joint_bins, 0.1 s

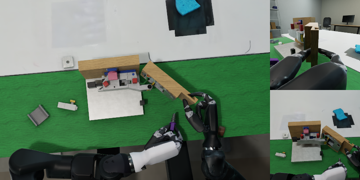R joints -7 -27 37 -18 27 4 -47, 422 -139 94, 65 76 4, 76 -65 1, 13, tips 7 99 171, 8 133 184, -6 94 121, -25 98 124, -43 98 120. L joints -48 26 -86 -22 117 5 -15, 337 -94 64, 83 -29 -48, -27 -96 11, 10, tips 5 120 161, 5 157 166, 14 113 108, 34 116 106, 51 119 104. Camera 306 23 1218, 13 -1 -99, -5 -100 0

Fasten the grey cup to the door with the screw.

128 128 128 128 128 128 128 0 128 128 128 128 128 128 128 128 128 128 128 128 128 128 128 127 136 130 133 123 137 152 0 128 128 128 128 128 128 128 128 128 128 128 128 128 128 128
